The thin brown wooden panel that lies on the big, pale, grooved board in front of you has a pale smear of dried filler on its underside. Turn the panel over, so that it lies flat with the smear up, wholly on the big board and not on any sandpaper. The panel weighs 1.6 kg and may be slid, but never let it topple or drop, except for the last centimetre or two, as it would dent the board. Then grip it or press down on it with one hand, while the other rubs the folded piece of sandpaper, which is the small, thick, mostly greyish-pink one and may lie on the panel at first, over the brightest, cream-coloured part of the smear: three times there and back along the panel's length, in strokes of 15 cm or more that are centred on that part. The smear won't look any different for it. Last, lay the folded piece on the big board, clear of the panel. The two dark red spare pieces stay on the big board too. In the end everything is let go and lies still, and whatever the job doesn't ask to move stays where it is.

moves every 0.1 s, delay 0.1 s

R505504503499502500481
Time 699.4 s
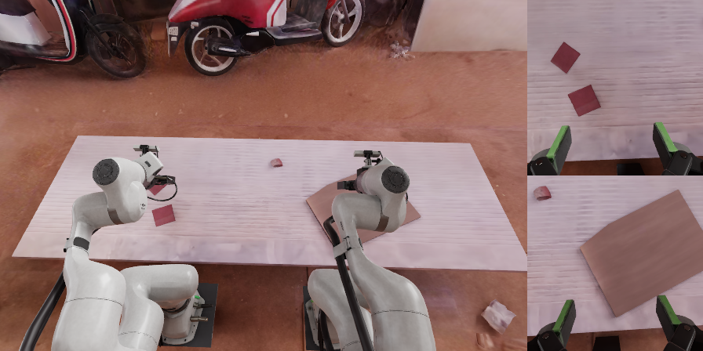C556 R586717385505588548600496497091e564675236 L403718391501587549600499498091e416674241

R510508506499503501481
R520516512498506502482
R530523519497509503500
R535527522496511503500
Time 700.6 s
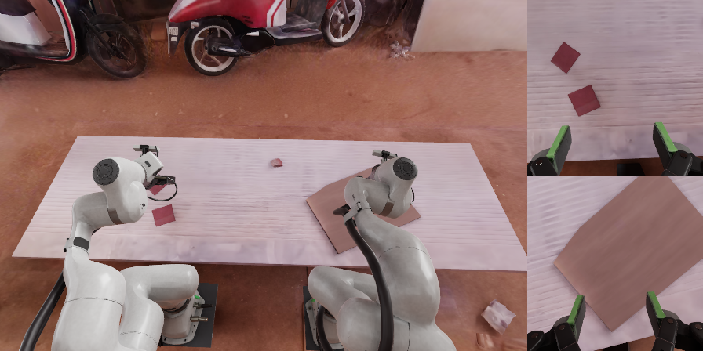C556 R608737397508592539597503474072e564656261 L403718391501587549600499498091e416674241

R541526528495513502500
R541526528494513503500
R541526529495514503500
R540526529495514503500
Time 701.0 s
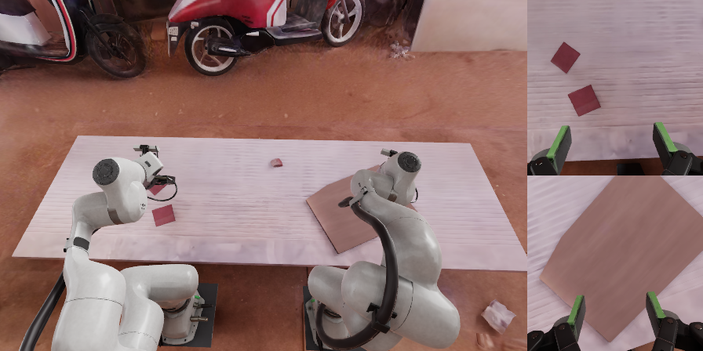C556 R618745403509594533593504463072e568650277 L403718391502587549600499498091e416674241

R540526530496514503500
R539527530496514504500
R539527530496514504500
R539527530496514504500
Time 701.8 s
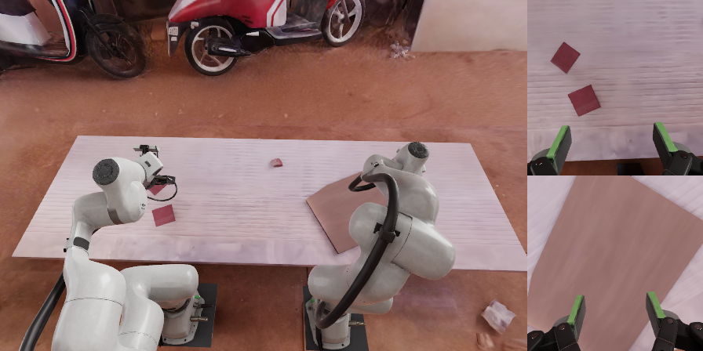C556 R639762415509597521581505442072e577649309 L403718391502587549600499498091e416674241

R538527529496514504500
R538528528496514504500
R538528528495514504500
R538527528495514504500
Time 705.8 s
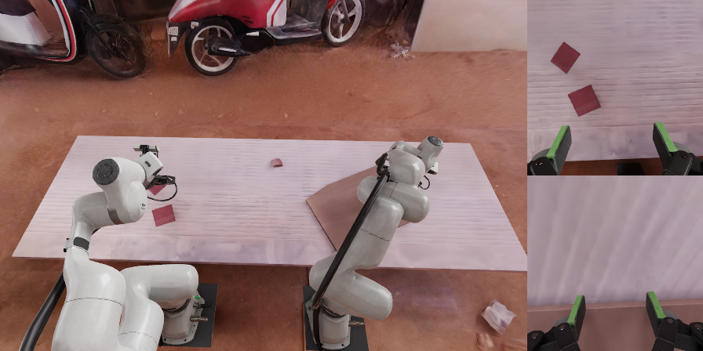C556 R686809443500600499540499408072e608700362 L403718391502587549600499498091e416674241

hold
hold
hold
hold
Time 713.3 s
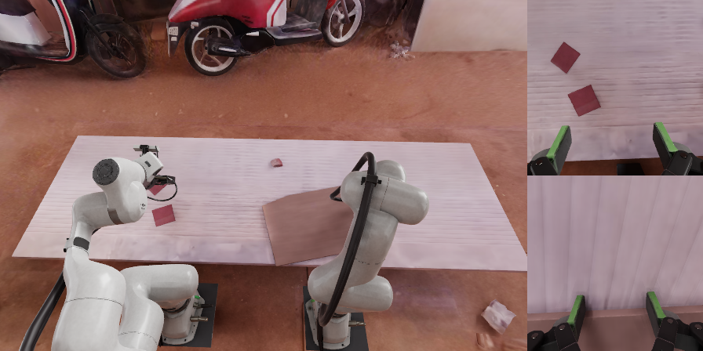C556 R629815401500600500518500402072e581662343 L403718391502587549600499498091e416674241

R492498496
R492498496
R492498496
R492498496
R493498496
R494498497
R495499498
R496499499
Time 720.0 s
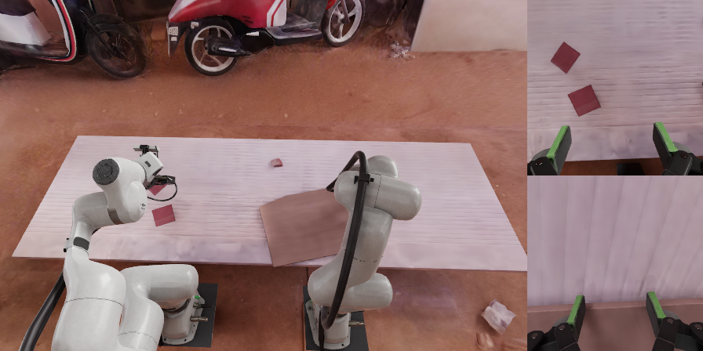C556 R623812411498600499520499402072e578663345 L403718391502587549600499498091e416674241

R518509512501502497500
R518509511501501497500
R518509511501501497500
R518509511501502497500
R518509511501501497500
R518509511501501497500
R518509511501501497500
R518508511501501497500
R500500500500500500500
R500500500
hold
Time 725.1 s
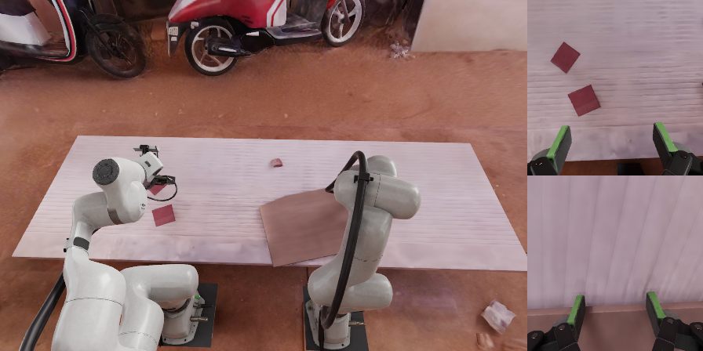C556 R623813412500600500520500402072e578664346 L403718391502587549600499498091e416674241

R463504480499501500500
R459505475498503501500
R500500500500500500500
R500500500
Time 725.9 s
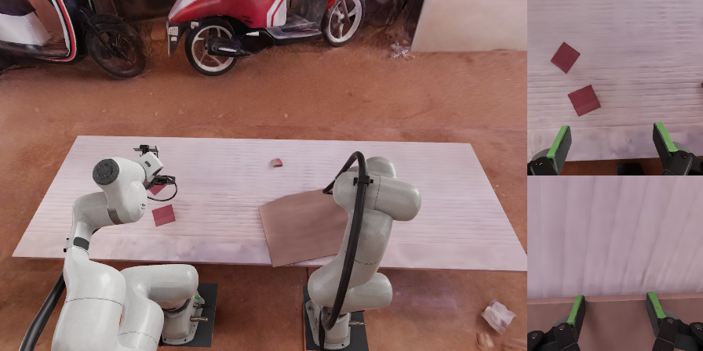C556 R620812411501600501521501402072e577662344 L403718391502587549600499498091e416674241

R502502501
R507498502499500500500
R512494504
R519492506
R524492507499500501500
R527496507
R528501507
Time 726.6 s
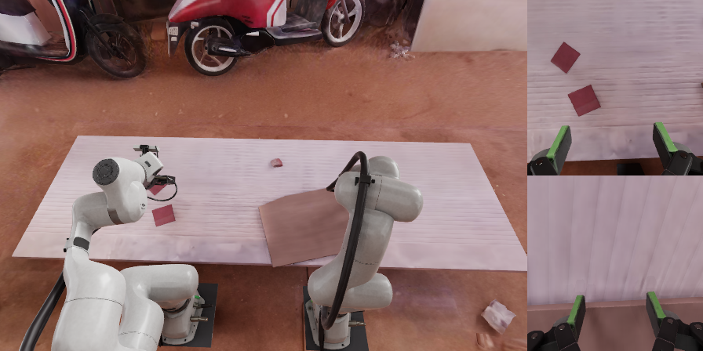C556 R624809412500600500520500402072e578662344 L403718391502587549600499498091e416674241

R522510506
R515519505
R504523504
R495524504
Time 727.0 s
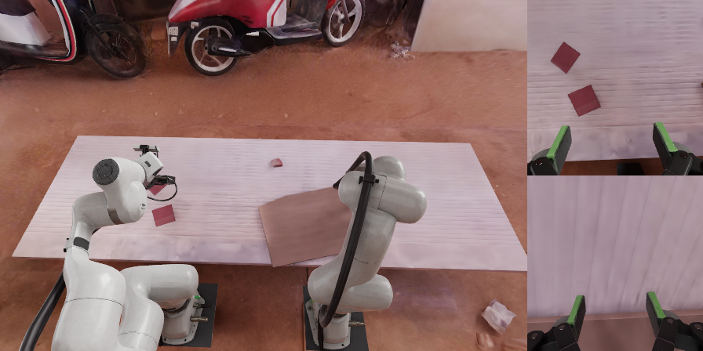C556 R631808412500600500520500402072e580663344 L403718391502587549600499498091e416674241

R494520506
R493516506
R493513506
R492511505
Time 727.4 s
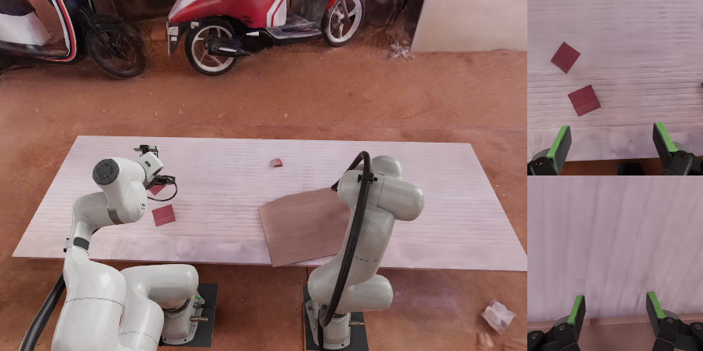C556 R629812411499600498521498402072e580664346 L403718391502587549600499498091e416674241

R491511504
R489512503
R488512501
R489511501
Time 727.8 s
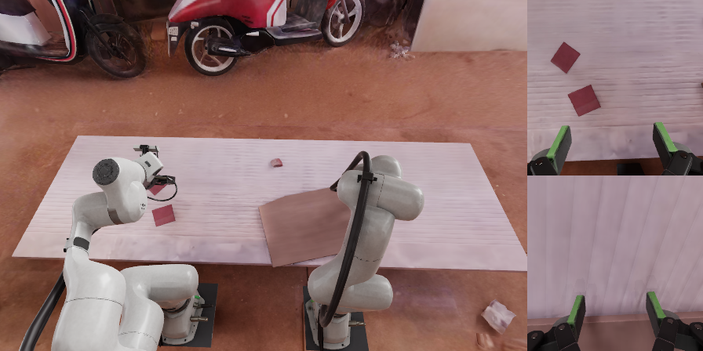C556 R627812412499600498522498402072e580664346 L403718391502587549600499498091e416674241

R491510502
R493509502
R494509503502503499500
R495508503502503499500
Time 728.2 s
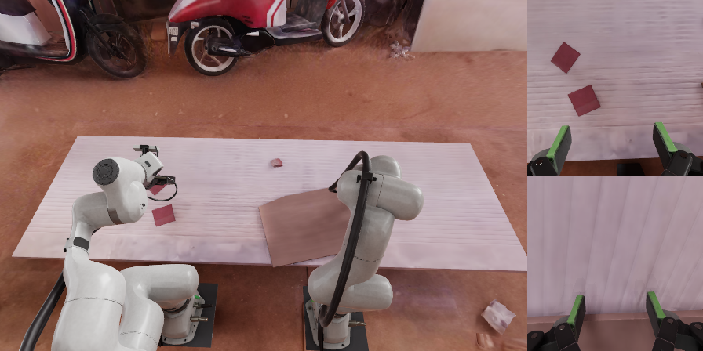C556 R626813411499600498523498403072e580664346 L403718391502587549600499498091e416674241

R495508503501503499500
R495508503501503499500
R495508503501503499500
R495508502501503499500
R495508502501503499500
R496508502
R497508502
R498508502
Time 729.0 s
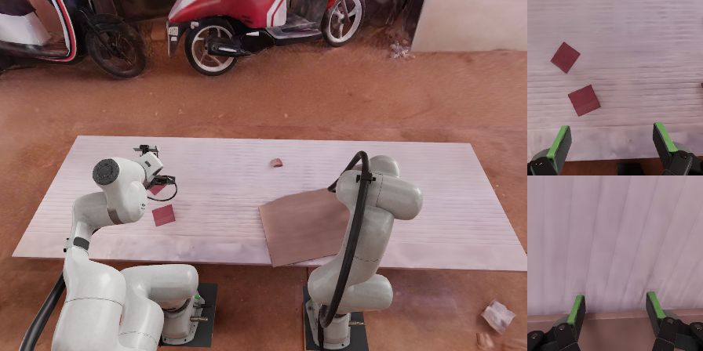C556 R625813412499600498522498402072e579664346 L403718391502587549600499498091e416674241

R499507501
R500505500
R501502500
hold
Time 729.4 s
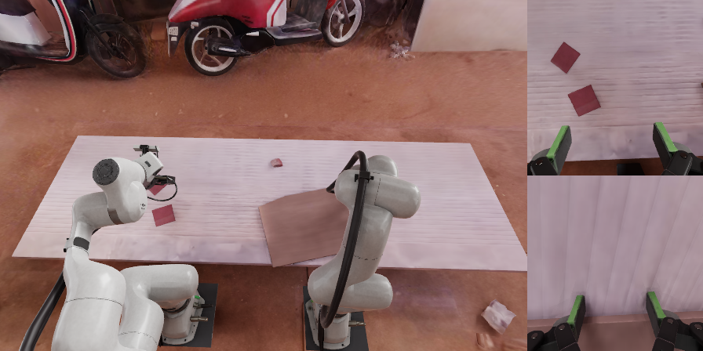C556 R625815412500600499520499402072e579665348 L403718391502587549600499498091e416674241

R501498501
R501498501
R500498501
R499498501
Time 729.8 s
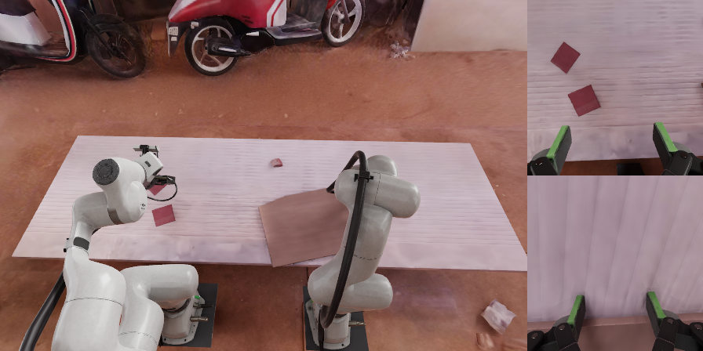C556 R625815412500600499520499402072e579666348 L403718391502587549600499498091e416674241

R499498501
R499498501
R500498501
R500498501
R496498500
R493498499
R490498497
R488497496501500500500
R487497494
R485497492
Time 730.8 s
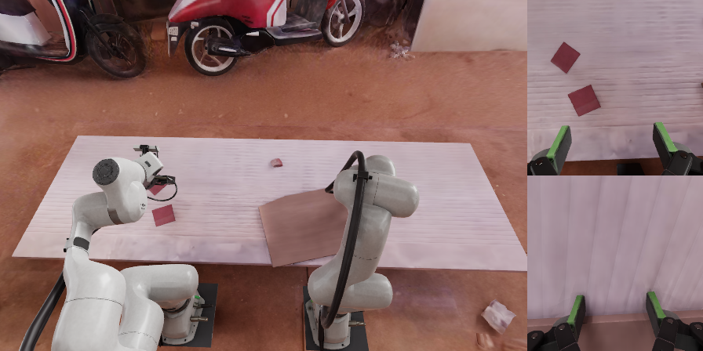C556 R624815412501600499520499402072e578665348 L403718391502587549600499498091e416674241

R482497489
R480496487
R477496484
R471497481
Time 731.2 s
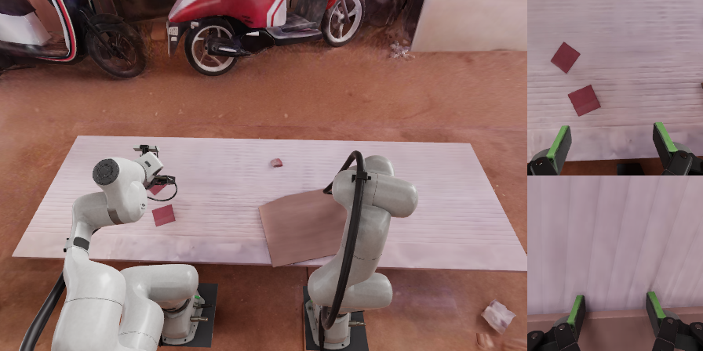C556 R622815412502600501520500402072e577665347 L403718391502587549600499498091e416674241

R465497476499500503500
R461497473499501504500
R458497470498502504500
R457497469498502504500
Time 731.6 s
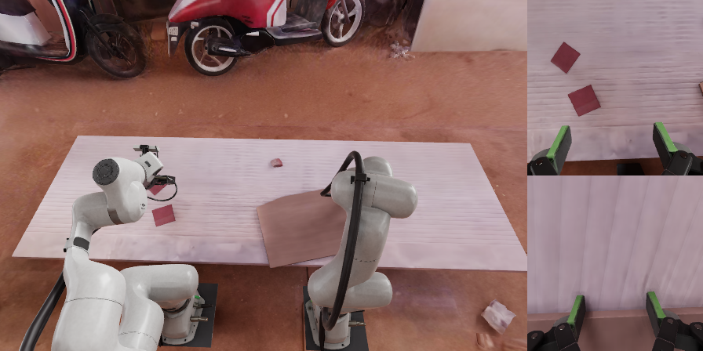C556 R619815410503600502519501402072e576663346 L403718391502587549600499498091e416674241

R457497469498503504500
R458497469498503504500
R459497470498503504500
R459497470498502504500
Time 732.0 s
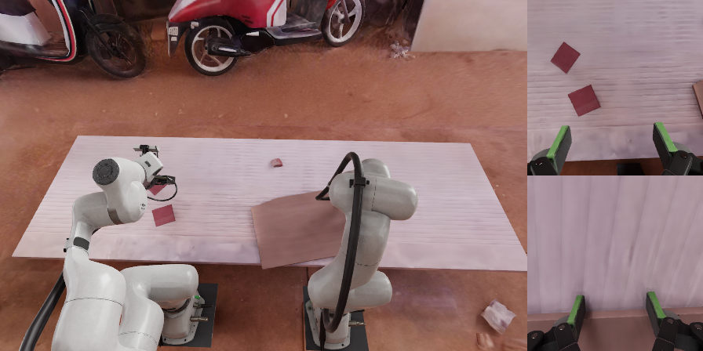C556 R612815405503600502517501401072e574661343 L403718391502587549600499498091e416674241

R500500500500500500500
R500500500
R506500504
R506500504
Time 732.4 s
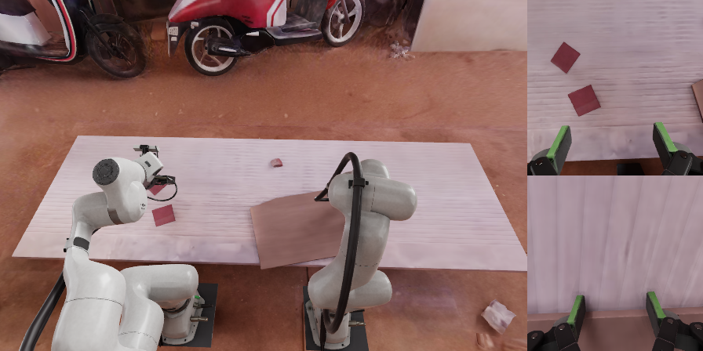C556 R612815405504600502516502401072e573661342 L403718391502587549600499498091e416674241

R505500504
R504501504
R503501503
R503502503
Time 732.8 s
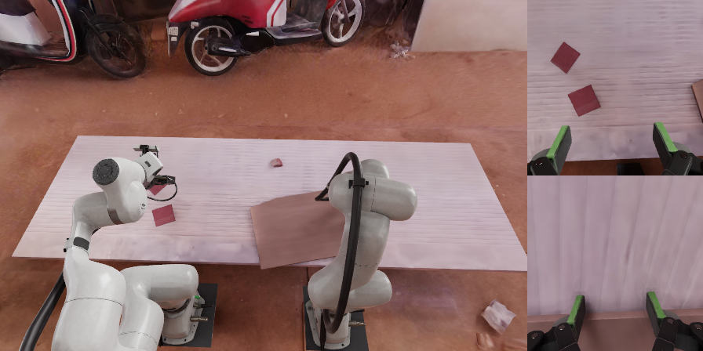C556 R613815405504600503516502401072e573661342 L403718391502587549600499498091e416674241

R502502503
R499501501498499502500
R495500499497499503500
R492499498497498504500
R489498497496498505500
R486497496497498504500
R482497494497498504500
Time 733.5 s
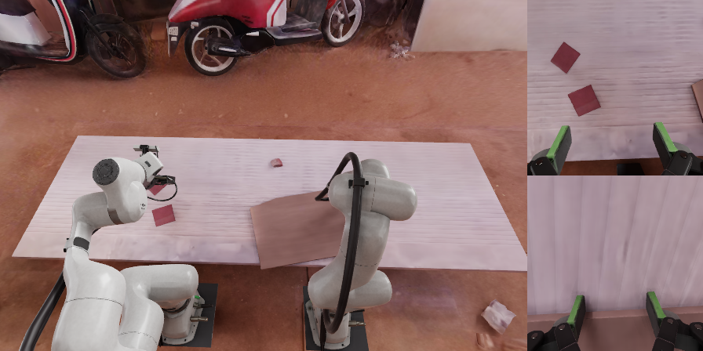C556 R612815404503600501516501401072e573661342 L403718391502587549600499498091e416674241

R477497491497498504500
R472497488497498504500
R466497483497499504500
R462496479498500504500
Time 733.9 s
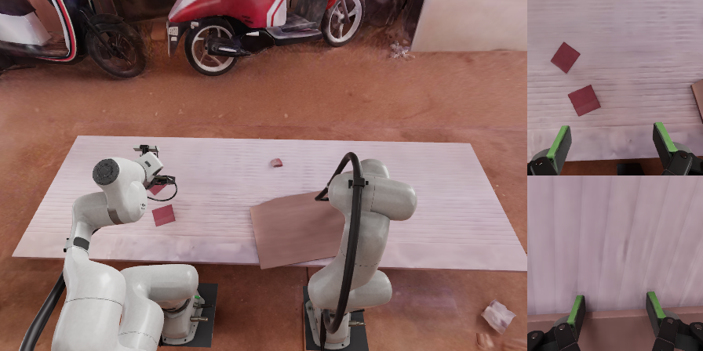C556 R611815404503600501516500401072e573661342 L403718391502587549600499498091e416674241

R460496475498501504500
R459496472498502504500
R460496471498502504500
R461496471498502503500
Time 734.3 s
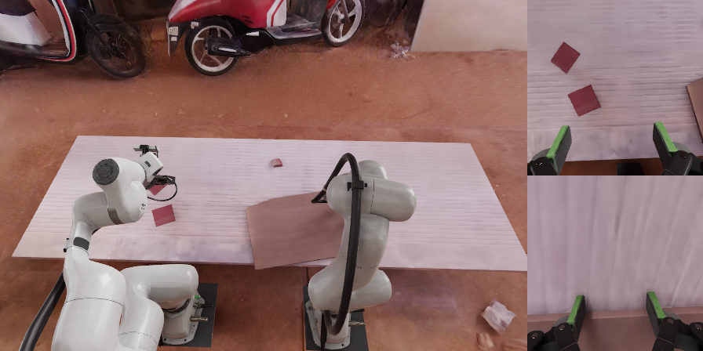C556 R605815401502600500515500401072e571659340 L403718391502587549600499498091e416674241

R461495472498502503500
R462495472498502503500
R500500500500500500500
R500500500
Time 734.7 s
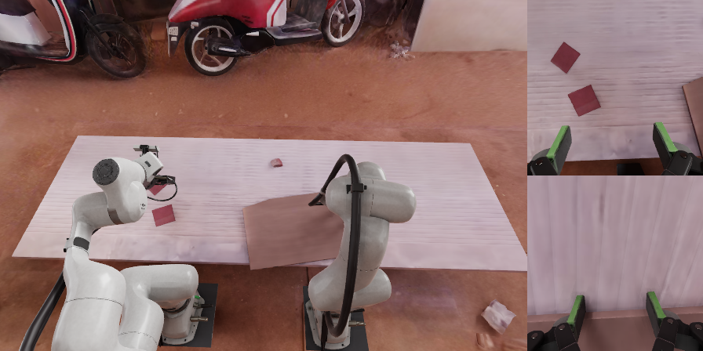C556 R602815398502600500513500401072e570658339 L403718391502587549600499498091e416674241

R502500502
R502500502
R498498501
R495497499499499502500
R491495498499499503500
R488493497499499503500
R482492495499499503500
R477490493499499503500
R471490490499499503500
R465489488499499503500
R460490485498499503500
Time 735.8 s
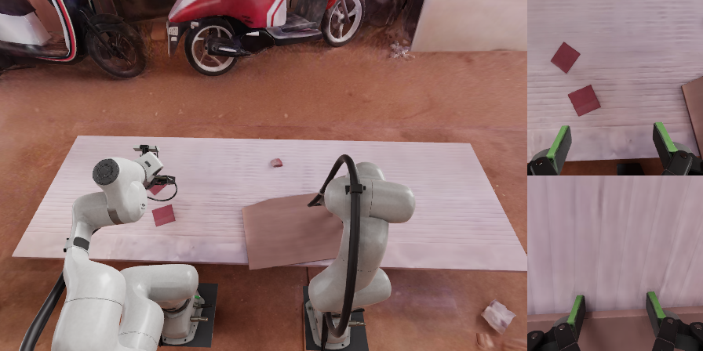C556 R601815398503600501513500401072e569658338 L403718391502587549600499498091e416674241

R458490482499500503500
R459491480499500503500
R460491480499500503500
R462491480
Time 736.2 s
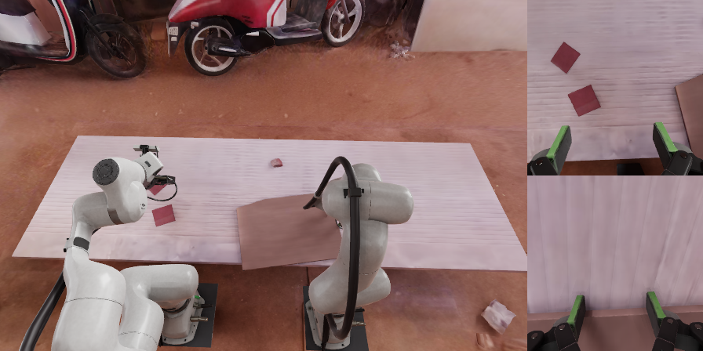C556 R594815396502600500512500401072e567657336 L403718391502587549600499498091e416674241

R462492480
R462492481
R462492481
R461492481500499502500
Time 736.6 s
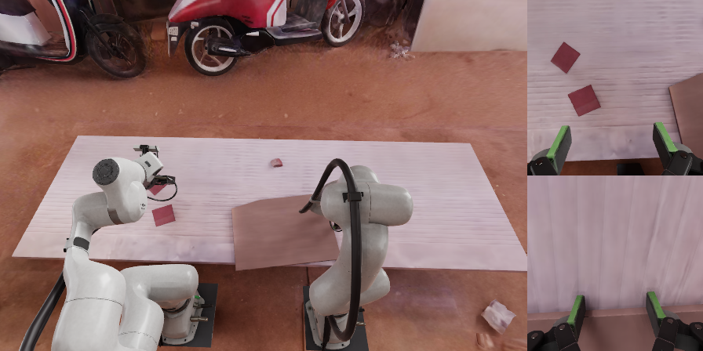C556 R587815393502600500510500401072e566656334 L403718391502587549600499498091e416674241

R461492481
R460492480
R460492480499499502500
R460492481
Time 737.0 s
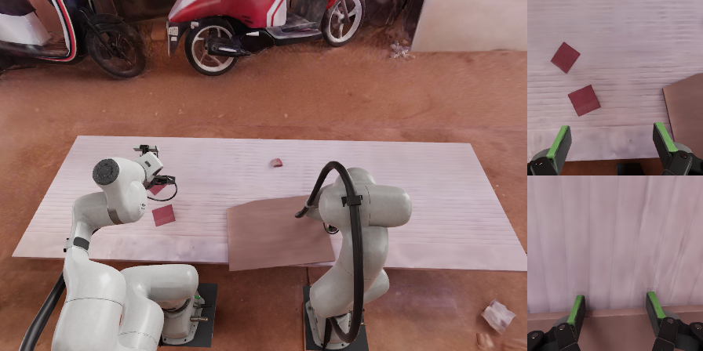C556 R581815391502600500509500400072e564655332 L403718391502587549600499498091e416674241

R461492481
R461491482
R462491482500499503500
R462491482
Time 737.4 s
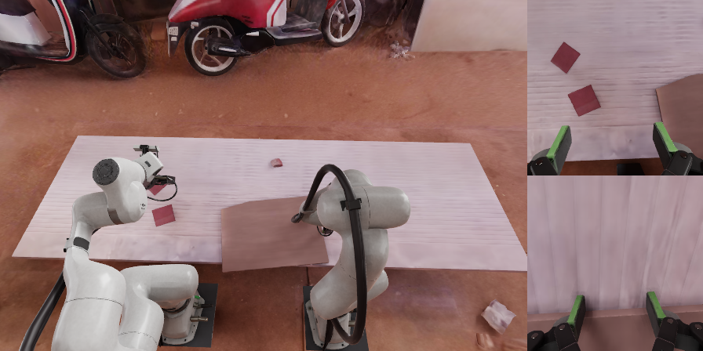C556 R574815388502600499508499400072e562654330 L403718391502587549600499498091e416674241

R461491482
R461491483
R460491482
R460491483501499502500
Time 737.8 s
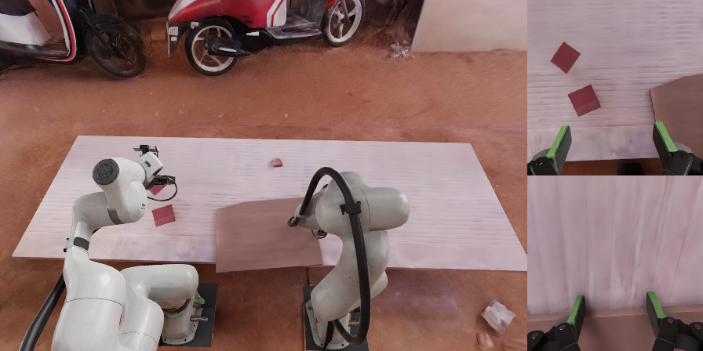C556 R567815385501600499507499400072e561653328 L403718391502587549600499498091e416674241

R460491483
R461491483
R461491483
R468490486
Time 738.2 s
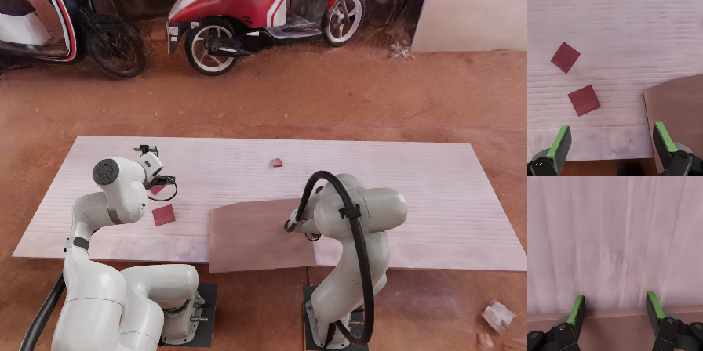C556 R560815383501600499506499400072e560653327 L403718391502587549600499498091e416674241

R475489488500498502500
R493482494500498502500
R505477499500498502500
R512474501500498502500
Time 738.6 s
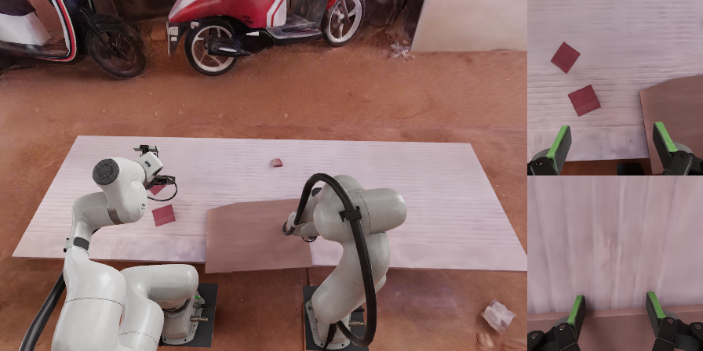C556 R557814382502600499506499400072e560652325 L403718391502587549600499498091e416674241

R507458506500498503500
R498445509
R494452507
R495463505
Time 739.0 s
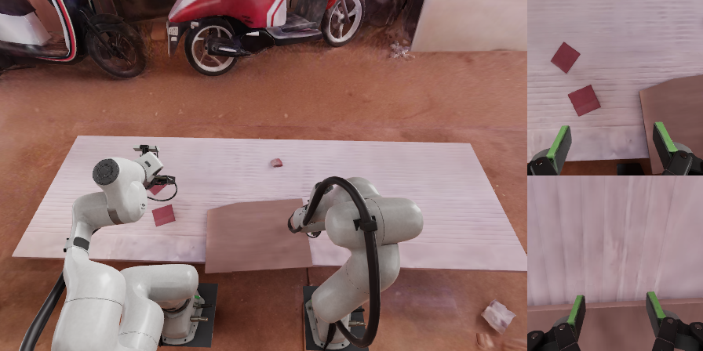C556 R559806384501600498507498400072e566650318 L403718391502587549600499498091e416674241

R499478499
R503490496
R504495495
R504496495
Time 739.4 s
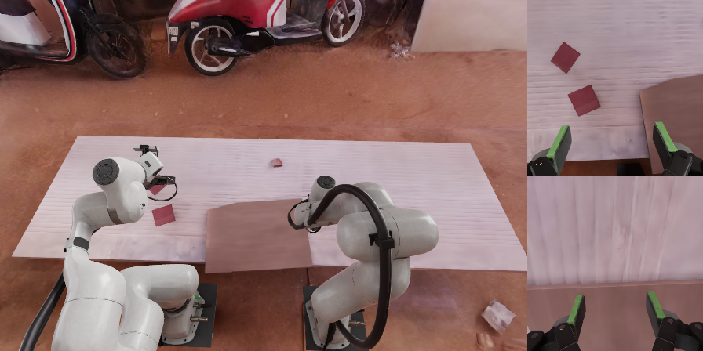C556 R557800386498600500507500400072e570648311 L403718391502587549600499498091e416674241

R504496495
R504496496
R504496496
R504496496
R504496496
R504496496
R503495496
R501495497
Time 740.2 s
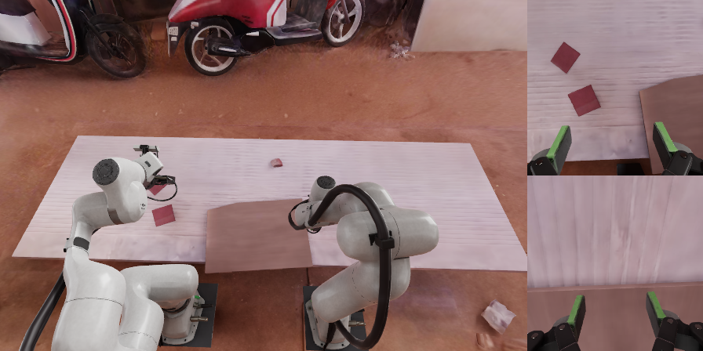C556 R558800385499600499508499400072e570648311 L403718391502587549600499498091e416674241

R499495498
R498496498
R498496498
R498496498
R498496498
R498496498
R498496498
R498497498
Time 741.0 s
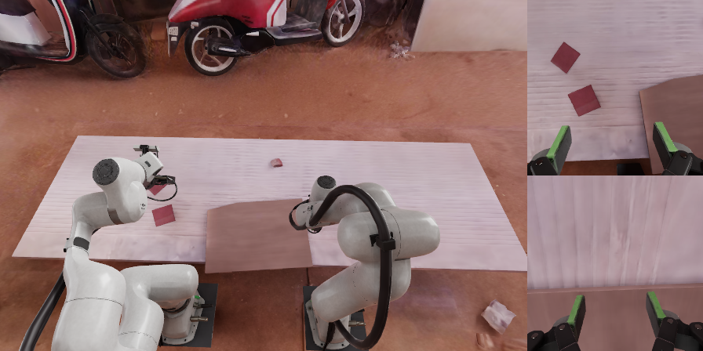C556 R559800385500600499508499400072e571648310 L403718391502587549600499498091e416674241

R499497498
R499499499
hold
hold
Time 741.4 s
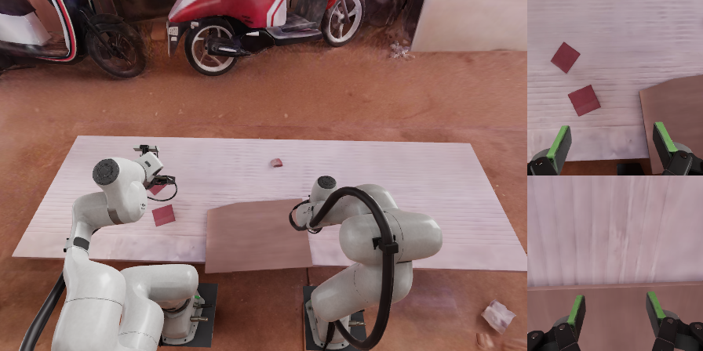C556 R558799385499600499508499400072e571648309 L403718391502587549600499498091e416674241

hold
hold
R497500507500500500519 L505505501499501500469
R494500515500499499519 L510509501498503500469
R489499529500498499517 L521519503496505501469
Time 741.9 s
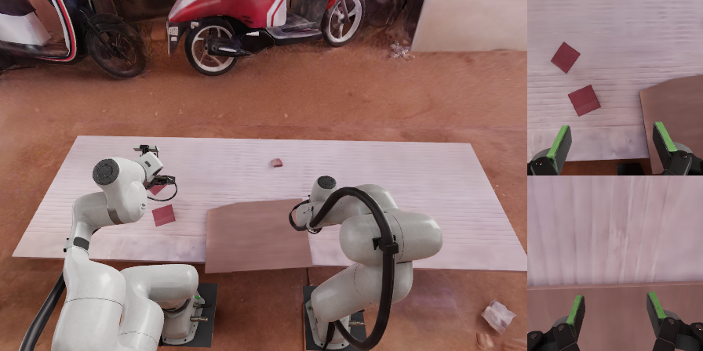C556 R558799385499600499508499400080e571648309 L403718391501587549600500498083e416674241

R484499541 L531528505494508501485
R482502548499497499500 L537533506493509501500
R480506552498496499500 L540535508492510501500
R479511554498494499500 L541536510492510500500
